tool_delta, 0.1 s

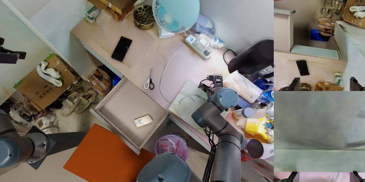R 420 866 200, 23 93 30, -80 0 59, 87. L -394 447 247, 25 88 40, -85 -1 53, 88. Camera 874, 0 97 23, 100 0 0

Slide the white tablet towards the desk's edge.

R520497489500500503501
